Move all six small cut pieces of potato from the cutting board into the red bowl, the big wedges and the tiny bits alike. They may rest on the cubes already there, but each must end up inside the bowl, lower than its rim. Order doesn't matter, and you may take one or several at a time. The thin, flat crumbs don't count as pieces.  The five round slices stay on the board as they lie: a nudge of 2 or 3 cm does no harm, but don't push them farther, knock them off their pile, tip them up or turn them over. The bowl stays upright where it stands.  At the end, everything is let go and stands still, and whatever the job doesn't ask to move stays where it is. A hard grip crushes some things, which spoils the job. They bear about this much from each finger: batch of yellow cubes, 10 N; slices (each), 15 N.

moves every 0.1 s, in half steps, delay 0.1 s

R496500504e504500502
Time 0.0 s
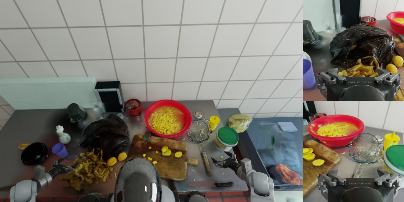C547 R604746361468559574591500540103e604709220 L371748353528558576595496469102e382712213

R483498513500494500500e513500513
R464496528500488500500e528500528
R445496541502482502500e541500543
R429496550502476502500e551498555
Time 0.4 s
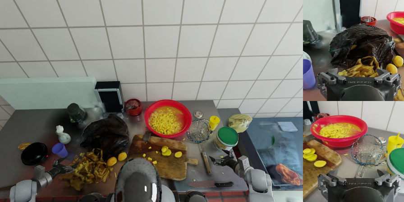C547 R600746365464559572589499545103e607709224 L371748353528558576595496469102e382712213

R412494556502472500500e559496572
R398492560500468500500e563492586
R382492557500464498500e566486600
R372494552500462496500e563478612
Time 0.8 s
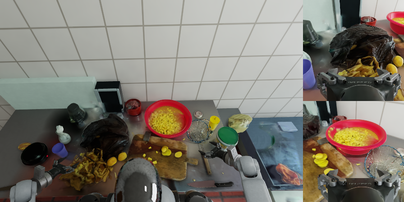C547 R582745376449558564578499563103e619708239 L371748353528558576595496469102e382712213

R363496543498458496500e558470624
R354498531497456492500e549462637
R354502521497456488500e539452645
R355508507495456486500e525442648
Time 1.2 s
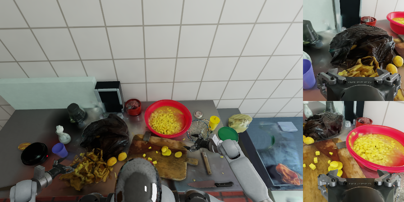C547 R554744384436562546556497583103e629701265 L371748353528558576595496469102e382712213

R358516493495456484500e510434651
R367522481495456480500e494428650
R380530470493458478500e479416647
R398534463494460474500e461408640
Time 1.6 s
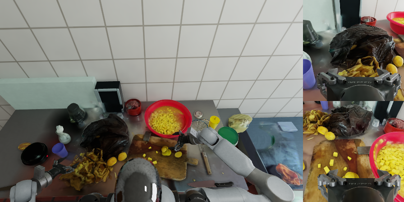C547 R526747382433571523528495596103e631687295 L371748353528558576595496469102e382712213

R413542458496460472500e445408631
R429546457496464470500e432408620
R447548456496468468500e421410607
R463548458498470466500e412412593
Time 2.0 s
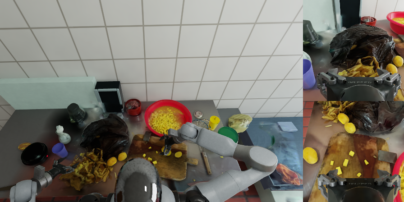C547 R509756374446584503500496600103e619669321 L371748353528558576595496469102e382712213

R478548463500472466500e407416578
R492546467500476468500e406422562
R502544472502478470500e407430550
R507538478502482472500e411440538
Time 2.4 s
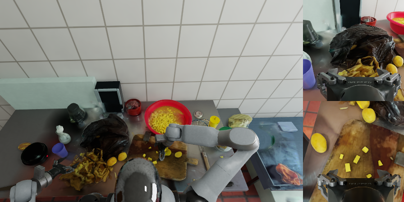C547 R505765367467594495481499598103e601653336 L371748353528558576595496469102e382712213

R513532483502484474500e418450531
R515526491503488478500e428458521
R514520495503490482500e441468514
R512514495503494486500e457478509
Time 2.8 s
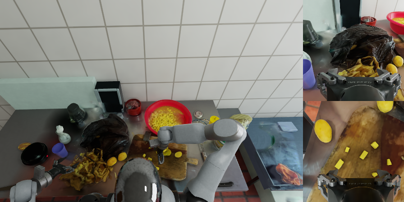C547 R507771363484598493470501596103e586643342 L371748353528558576595496469102e382712213

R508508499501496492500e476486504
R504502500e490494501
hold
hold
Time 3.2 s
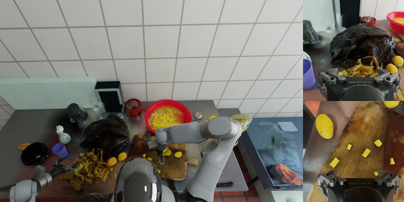C547 R508772363488599493468503595103e581641343 L371748353528558576595496469102e382712213

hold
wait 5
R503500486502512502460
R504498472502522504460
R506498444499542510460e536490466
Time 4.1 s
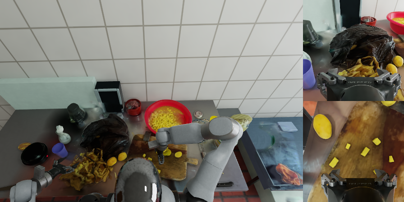C547 R509773362488599495474501597083e583641342 L371748353528558576595496469102e382712213

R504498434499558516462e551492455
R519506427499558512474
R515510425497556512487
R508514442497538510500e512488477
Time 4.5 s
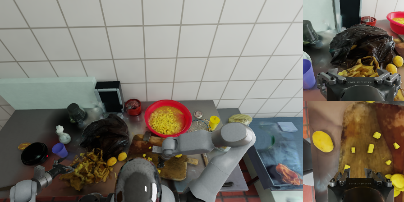C547 R510773351477597504515500599037e592641335 L371748353528558576595496469102e382712213

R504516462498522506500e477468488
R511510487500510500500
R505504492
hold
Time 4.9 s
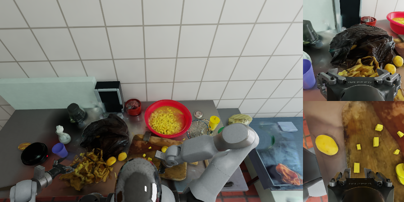C547 R510775344474596506530502595036e593639333 L371748353528558576595496469102e382712213

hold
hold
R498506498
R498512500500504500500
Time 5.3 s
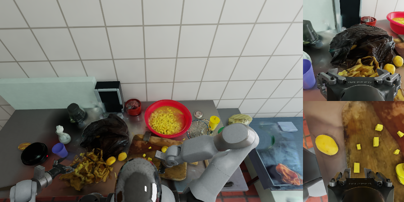C547 R510775344474596506530502595036e592639333 L371748353528558576595496469102e382712213

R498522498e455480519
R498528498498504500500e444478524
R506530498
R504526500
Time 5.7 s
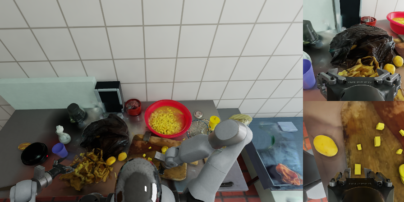C547 R509779344474596507532502595036e586637336 L371748353528558576595496469102e382712213

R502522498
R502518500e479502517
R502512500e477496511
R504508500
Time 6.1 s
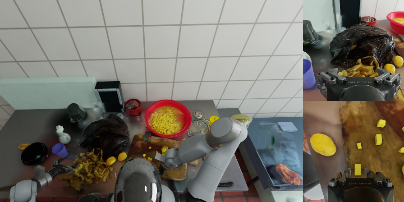C547 R510783344474596507533503594036e583639340 L371748353528558576595496469102e382712213

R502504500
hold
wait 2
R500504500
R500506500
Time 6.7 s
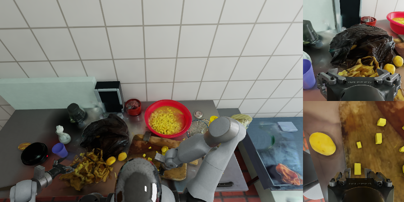C547 R510784344474596506533503594036e582638341 L371748353528558576595496469102e382712213

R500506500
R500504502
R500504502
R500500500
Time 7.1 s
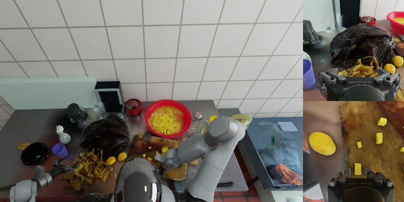C547 R510784344474596506533503595036e581639341 L371748353528558576595496469102e382712213

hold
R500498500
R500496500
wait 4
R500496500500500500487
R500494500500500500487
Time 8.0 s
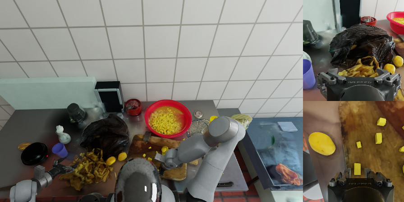C547 R510784344474596507533502594034e581638341 L371748353528558576595496469102e382712213

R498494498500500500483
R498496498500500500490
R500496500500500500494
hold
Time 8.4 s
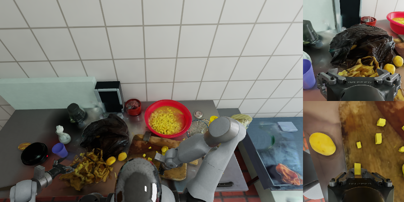C547 R510783344475596507533502594017e582638340 L371748353528558576595496469102e382712213

R500486500
R498476498
R498460500e497462460
R498450500e495452446
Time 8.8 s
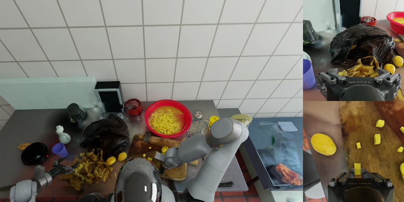C547 R510780344474596506533503594017e582635337 L371748353528558576595496469102e382712213

R502456504
R502466504
R500482502
R498494502e491488491
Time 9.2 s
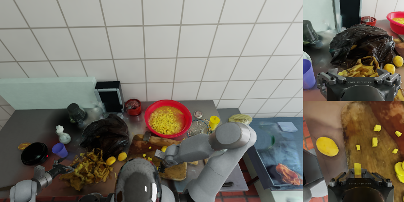C547 R510772344475597507533502594017e583628329 L371748353528558576595496469102e382712213

Re488490497
hold
hold
hold
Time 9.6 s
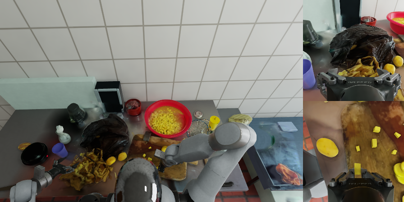C547 R510772344474596507533502594017e582627327 L371748353528558576595496469102e382712213

R504494506
R505486514
R511478547
R517472571502498500500e490478473
R527466606e481476477
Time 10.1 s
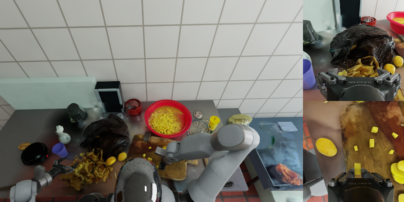C547 R511769348474596505532504595017e583626325 L371748353528558576595496469102e382712213

R536462627504498498500
R539462645
R541466649504500500500
R542470653504498500500e468506536
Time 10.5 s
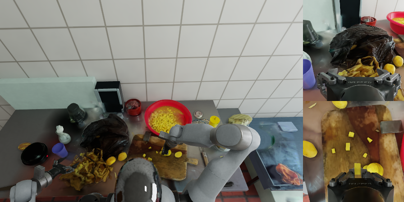C547 R518761372474596504529503596017e580624324 L371748353528558576595496469102e382712213

R542474653e461512546
R546478653502498498500
R544484653502498500500
R544490655504498498500
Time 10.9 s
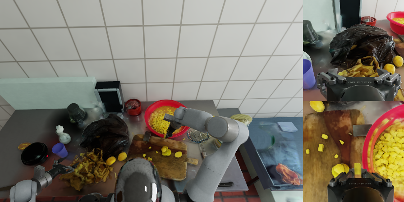C547 R526756400473596503526504596017e575629334 L371748353528558576595496469102e382712213

R544496653504498498500
R543508647502498498500
R543518641502498498500e485594581
R534534618e492596570
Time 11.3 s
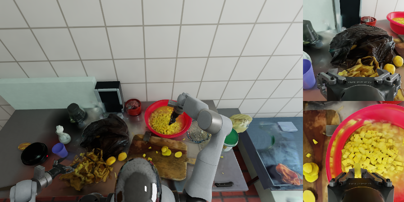C547 R534757429474596503524504597017e570641349 L371748353528558576595496469102e382712213

R522544598504500502500
R516550561
R510552539
R503536518500498500500
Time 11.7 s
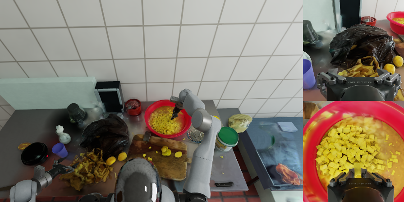C547 R539766445474596504524502597017e568657360 L371748353528558576595496469102e382712213

R499524508
R498510504
R496502504e510506501
R496500504e510506499
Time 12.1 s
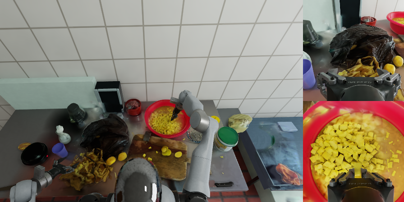C547 R539770446474596503523503597017e567662362 L371748353528558576595496469102e382712213

R496500502
hold
hold
hold
R502500502500500500514
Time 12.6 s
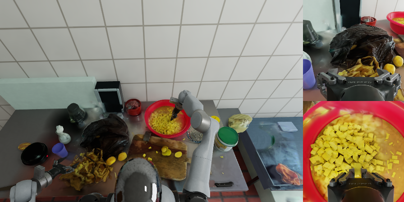C547 R539770446473596503522503597017e568662362 L371748353528558576595496469102e382712213

R500500500500500500514
R498488498500500500510
R498476496
R487454479
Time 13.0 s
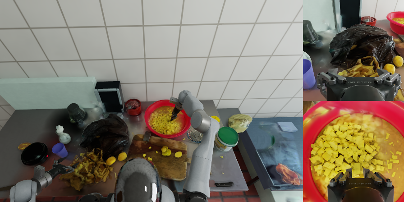C547 R539769446474596503523503597029e569661361 L371748353528558576595496469102e382712213

R477440458500502500500
R455442423502502500500e540422444
R439454392500504500500e544418433
R424472367
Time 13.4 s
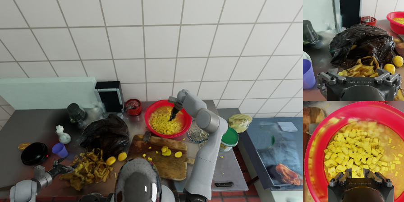C547 R534759436475597506526501597030e573649353 L371748353528558576595496469102e382712213

R423486363498502502500
R425500361
R427508359498502502500e489440447
R427516359498504500500e471440454
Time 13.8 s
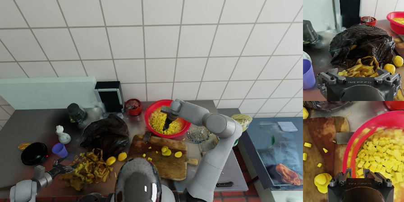C547 R518756411473596507529501596030e578637341 L371748353528558576595496469102e382712213

R439524362498502496500
R439534364496502498500
R434540370e455470487
R443546386498500500500e444476498
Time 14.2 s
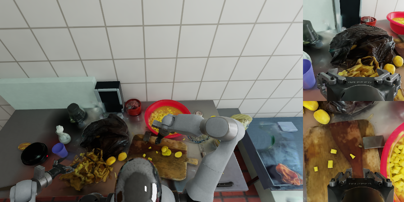C547 R504761385474596508533502594030e574629336 L371748353528558576595496469102e382712213

R458550403
R473550428498502498500
R477550446
R488538471
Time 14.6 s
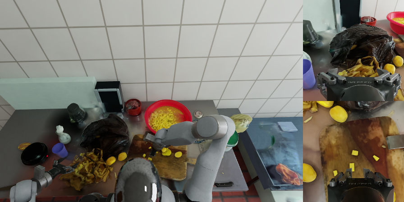C547 R496771369475596508535501594030e566628338 L371748353528558576595496469102e382712213

R495528484e512528527
R498514496e519522517
R496504496
hold
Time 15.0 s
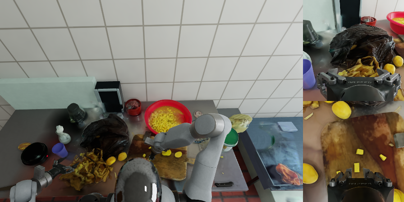C547 R495776366475596507535502594030e566632342 L371748353528558576595496469102e382712213

hold
hold
R498510500500498500500
R498520500500494500500
R498524500
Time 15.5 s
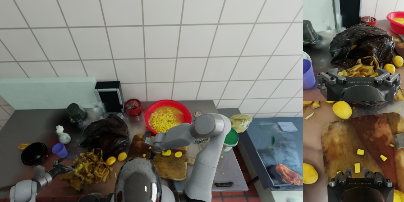C547 R495777366475596507533502594030e566633343 L371748353528558576595496469102e382712213

R500524500e511528523
R502524500e515530521
R498520500
R498514500500500502490
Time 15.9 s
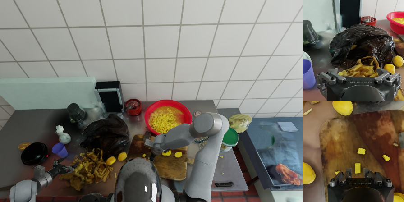C547 R495781366475597507532502595030e566637347 L371748353528558576595496469102e382712213

R500510502500500502490
R502508500500500500486
R502506500500500500491
R502502502500500500494e512510505
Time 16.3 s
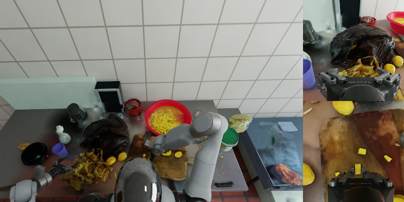C547 R494783366474596507532502595017e567639348 L371748353528558576595496469102e382712213

Re512510503
R502490500
R502478500
R500460500
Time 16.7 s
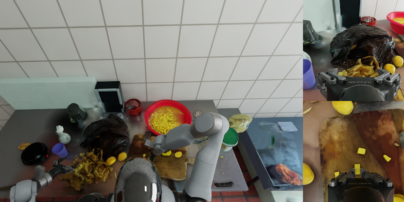C547 R495782366474596507532502595015e568639348 L371748353528558576595496469102e382712213

R496448500
R496454502
R498464502e494468472
R500480498e491478481
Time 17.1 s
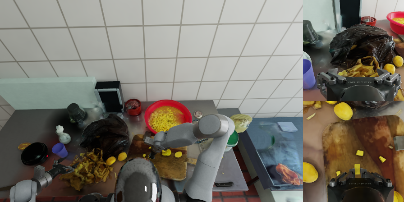C547 R494773366474596507532502595015e570634343 L371748353528558576595496469102e382712213

R502494500
R502500496
hold
hold
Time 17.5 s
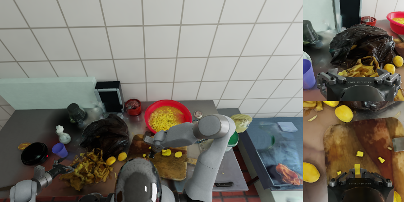C547 R494772366474596507532502595015e569631340 L371748353528558576595496469102e382712213

hold
R502488500
R504476504498496498500
R518454531500490498500
R530440560502484498500e501466458
R554442598504482496500e494472468
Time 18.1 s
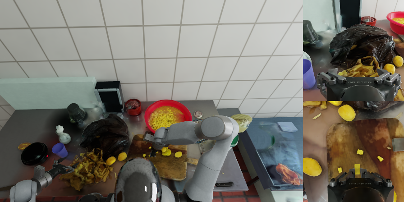C547 R497766368475597503526504597015e571629337 L371748353528558576595496469102e382712213

R572452623505478492500
R580466633505474492500
R579478637505470492500
R580492633503470492500
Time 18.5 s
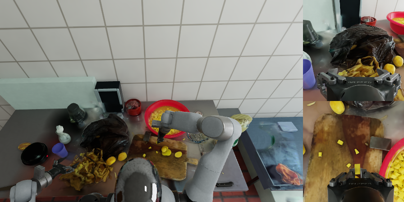C547 R511757390480598499505502600015e570628336 L371748353528558576595496469102e382712213

R580498633503470492500
R582508632503472492500e500566564
R582516634503474492500e501580570
R569528619500478496500
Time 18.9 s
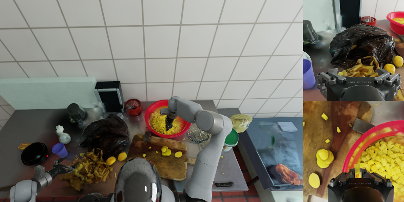C547 R529758415487599496481502598015e568638347 L371748353528558576595496469102e382712213

R561536608502480496500
R545544579502484496500
R534548556502488496500
R518538529500492496500e503548522
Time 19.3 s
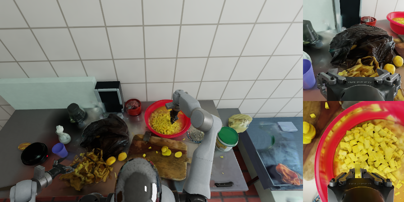C547 R539765434489599494467502594015e566652358 L371748353528558576595496469102e382712213

R509528513500496496500e509532513
R496512506
R498504504
hold
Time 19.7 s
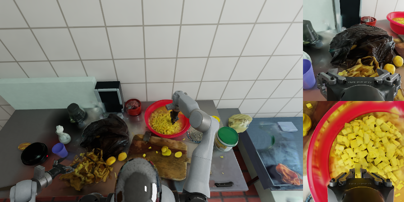C547 R541770436492599494464503593015e566658360 L371748353528558576595496469102e382712213

hold
hold
R500498502502500502514
R500498502500500502514
R500488498500498500513
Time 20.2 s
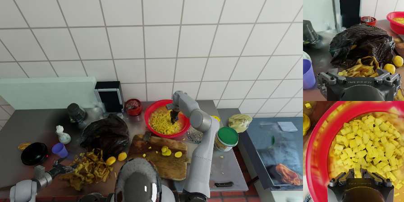C547 R541770436491599494464502593021e567658360 L371748353528558576595496469102e382712213

R496478498500496500506
R483456483500490500500
R470442470502486498500
R442442440502482498500e512440463
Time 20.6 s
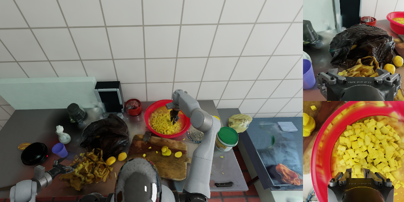C547 R540764434492600494460502592031e567654358 L371748353528558576595496469102e382712213

R423452415502478498500e515438459
R406472398500472500500
R407484394502468498500
R407498390502466496500
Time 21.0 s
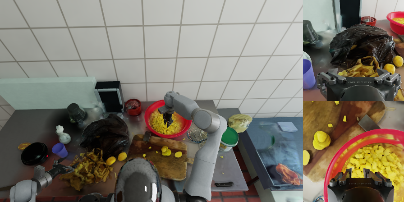C547 R525756419495600495446501584031e568643351 L371748353528558576595496469102e382712213

R407506388500466496500e489474483
R409518390500466496500e490490495
R407524392500466498500
R413532394500470498500
